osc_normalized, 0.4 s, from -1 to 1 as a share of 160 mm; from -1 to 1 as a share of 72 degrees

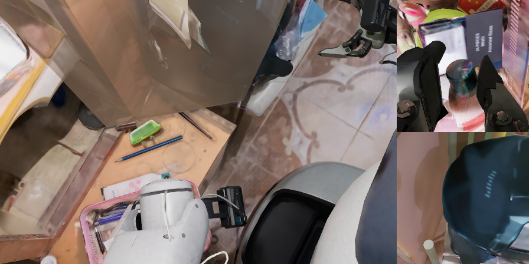R 251 -351 158, 93 25 -28, 27 -96 3, 121. L 309 111 110, -3 3 -100, -60 80 4, 21. Camera 280 82 1078, 8 -15 -99, -88 -48 0

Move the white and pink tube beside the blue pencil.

[0.000, 0.000, 0.000, 0.000, 0.000, 0.000, -1.00, 0.140, -0.231, -0.009, -0.010, -0.033, 0.014, 0.91]
